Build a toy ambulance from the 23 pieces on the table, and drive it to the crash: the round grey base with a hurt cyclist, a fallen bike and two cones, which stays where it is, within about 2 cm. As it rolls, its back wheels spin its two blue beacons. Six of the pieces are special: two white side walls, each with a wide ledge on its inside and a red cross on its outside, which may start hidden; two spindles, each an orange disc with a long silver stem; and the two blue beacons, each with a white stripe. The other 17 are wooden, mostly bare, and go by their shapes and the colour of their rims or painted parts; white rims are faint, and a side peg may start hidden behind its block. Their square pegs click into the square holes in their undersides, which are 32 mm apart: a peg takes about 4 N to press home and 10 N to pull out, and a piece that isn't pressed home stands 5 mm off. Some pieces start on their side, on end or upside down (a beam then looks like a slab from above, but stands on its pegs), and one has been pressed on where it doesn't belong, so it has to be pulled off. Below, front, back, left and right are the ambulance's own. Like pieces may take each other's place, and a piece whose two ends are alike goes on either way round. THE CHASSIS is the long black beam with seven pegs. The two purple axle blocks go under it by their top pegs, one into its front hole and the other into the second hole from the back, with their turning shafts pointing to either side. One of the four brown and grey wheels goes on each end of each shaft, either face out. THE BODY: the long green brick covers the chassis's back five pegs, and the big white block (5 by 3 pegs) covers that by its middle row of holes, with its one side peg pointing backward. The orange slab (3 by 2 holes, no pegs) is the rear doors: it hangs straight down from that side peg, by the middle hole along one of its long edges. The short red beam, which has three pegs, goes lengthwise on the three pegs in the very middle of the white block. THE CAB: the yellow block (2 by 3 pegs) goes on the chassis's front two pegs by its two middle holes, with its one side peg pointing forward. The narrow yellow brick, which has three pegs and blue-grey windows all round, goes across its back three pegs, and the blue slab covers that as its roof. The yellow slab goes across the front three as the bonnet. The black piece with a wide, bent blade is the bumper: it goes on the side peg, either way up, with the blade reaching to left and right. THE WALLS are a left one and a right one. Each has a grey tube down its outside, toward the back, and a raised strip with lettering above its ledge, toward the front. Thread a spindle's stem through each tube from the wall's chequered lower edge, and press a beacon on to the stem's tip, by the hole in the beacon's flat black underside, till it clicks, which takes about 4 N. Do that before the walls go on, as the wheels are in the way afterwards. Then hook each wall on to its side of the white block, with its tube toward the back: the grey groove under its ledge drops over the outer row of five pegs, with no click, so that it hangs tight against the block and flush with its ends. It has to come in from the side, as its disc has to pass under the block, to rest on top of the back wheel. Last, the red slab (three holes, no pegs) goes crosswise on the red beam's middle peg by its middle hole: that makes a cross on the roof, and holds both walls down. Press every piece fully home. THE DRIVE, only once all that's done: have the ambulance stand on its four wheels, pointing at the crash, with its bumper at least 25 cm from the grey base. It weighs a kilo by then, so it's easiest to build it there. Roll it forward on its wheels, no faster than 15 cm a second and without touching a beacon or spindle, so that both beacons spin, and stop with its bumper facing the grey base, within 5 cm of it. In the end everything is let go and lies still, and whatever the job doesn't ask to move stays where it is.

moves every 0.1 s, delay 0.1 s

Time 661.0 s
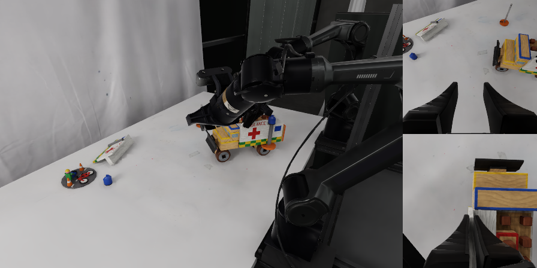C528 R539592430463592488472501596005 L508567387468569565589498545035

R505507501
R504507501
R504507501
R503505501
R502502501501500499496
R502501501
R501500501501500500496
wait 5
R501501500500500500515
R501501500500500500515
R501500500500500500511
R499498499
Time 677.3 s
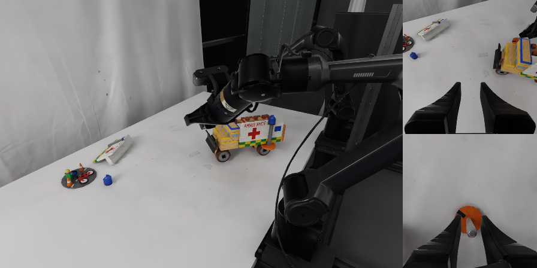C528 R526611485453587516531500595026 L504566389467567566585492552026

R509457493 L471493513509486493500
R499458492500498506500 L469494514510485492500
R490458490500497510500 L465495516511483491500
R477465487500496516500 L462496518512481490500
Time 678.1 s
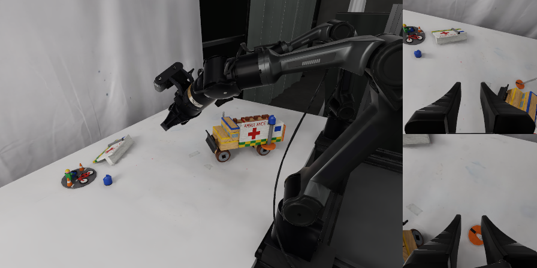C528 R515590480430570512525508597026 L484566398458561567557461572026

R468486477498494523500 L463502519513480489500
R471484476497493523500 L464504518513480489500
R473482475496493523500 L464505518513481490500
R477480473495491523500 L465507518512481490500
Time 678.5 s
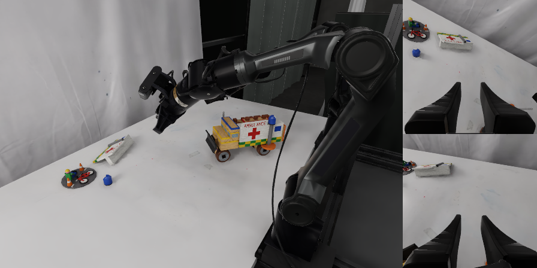C528 R506586475416554507517515597026 L475568403452559565538447576026

R480479471495490523500 L466508518512480490500
R485478469494490522500 L468510518513480490500
R489478467494489522500 L468512518513480490500
R494485475496492515500 L469513518512480490500
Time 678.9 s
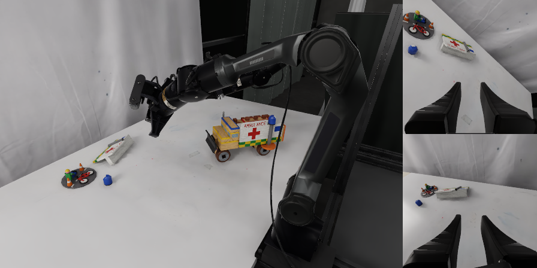C528 R498579468405532498505523597026 L465571409446557562515435574026

R498492483497494508500 L470514518512480491500
R501498489499497503500 L472516517512480491500
R502501493 L473518516512481492500
R502501493 L474520517512480491500
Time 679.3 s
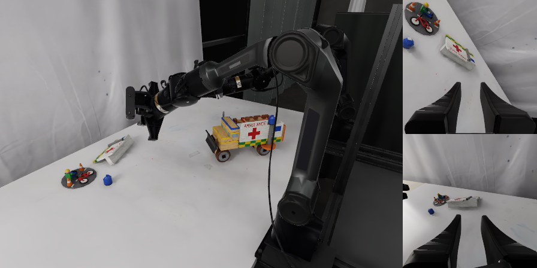C528 R497576464403523493499525597026 L457577414440557557492425566026

R502501493 L476521517511480491500
R502501495 L477522516511480492500
R501500497 L477523515512479493500
R500500498 L478524514512479494500
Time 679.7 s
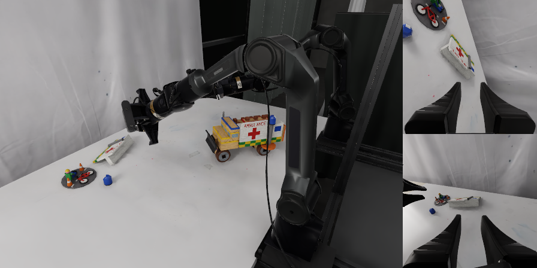C528 R497576463403522492498526597026 L449586420434557549469420551026

L480525513513479494500
L482527513512480495500
L483528514511480496500
L485528513511480496500
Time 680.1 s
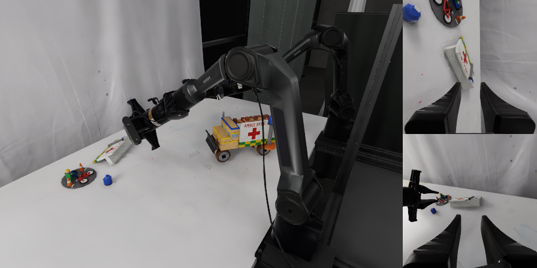C528 R497576462403522491497526597026 L444596424428557540452418531026

L487527511510481497500
L490520507508485498500
L488515505505490500500
L486510504503494501500
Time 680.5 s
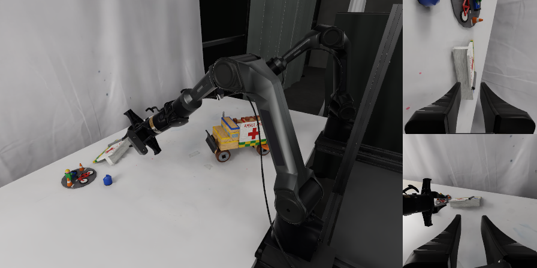C528 R497576462403522491497526597026 L442604427425557533445418515026

L486508504502496501500
L487506504
L488505503
L489505502
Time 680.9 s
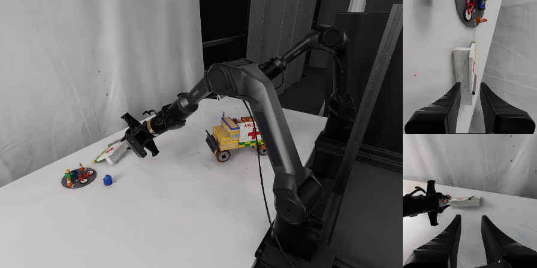C528 R497576462403522491497525597026 L439607429424556532444418511026

L489505501
L489506500500498501500
L490505499
L493503499
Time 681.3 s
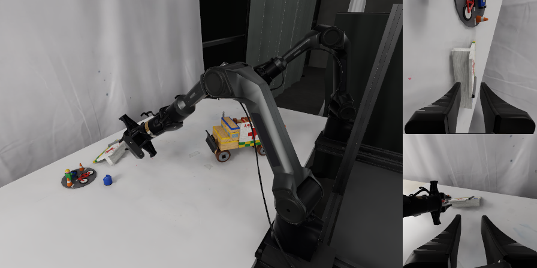C528 R497576462403522491497525597026 L437608430424556532444418511026

L494501498
L495500498
L495500498
L495500498
L496500498
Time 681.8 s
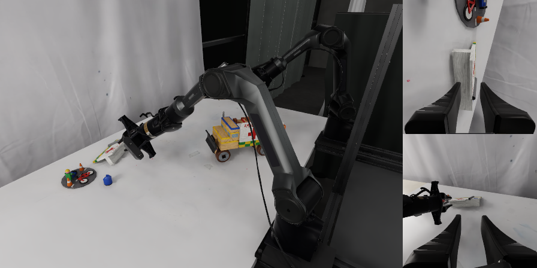C528 R497576462403522491497525597026 L436609430424556532444418511026

L498499499
hold
hold
hold
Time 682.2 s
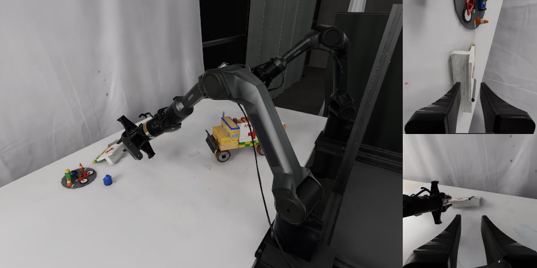C528 R497576462403522491497525597026 L435609429423556531445417510026

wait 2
L494505502
L489509504
L485511504
L486511503
